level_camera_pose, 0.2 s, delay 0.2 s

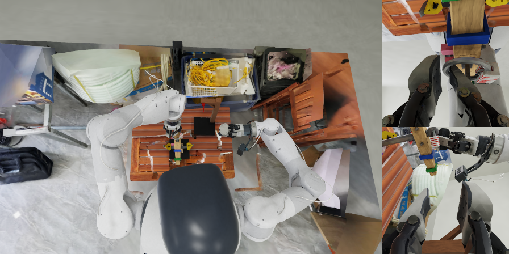R 151 1025 299, -100 3 -7, -5 -98 20, 33. L -92 1061 295, -8 94 -32, 99 5 -11, 8. Camera 1325, 0 95 30, 100 0 0
R538756325400503493495402520033 L477765324492594468599505489008

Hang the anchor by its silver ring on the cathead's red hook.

R541755325400504494495402521034 L477765324492594468599505489000
